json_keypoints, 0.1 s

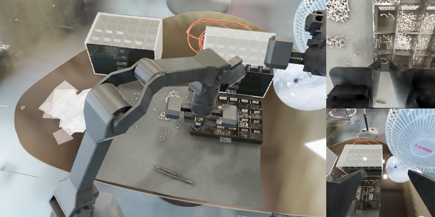R 356 -232 276, 77 -1 -64, -1 -100 0, 85. L 288 -34 27, -2 2 -100, -1 -100 -2, 12. Camera -119 -1 702, 55 9 -83, 16 -99 0
{"right": {"points": [263.2, -231.5, 352.9, 356.0, -179.6, 276.3, 355.3, -284.7, 276.3]}, "left": {"points": [291.3, -36.6, 147.2, 288.3, -49.7, 26.9, 288.5, -17.9, 27.7]}}

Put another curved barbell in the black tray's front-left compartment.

{"right": {"points": [263.2, -231.5, 353.0, 356.0, -179.6, 276.4, 355.3, -284.7, 276.4]}, "left": {"points": [291.4, -36.7, 148.2, 288.6, -57.3, 27.7, 288.4, -10.5, 28.8]}}
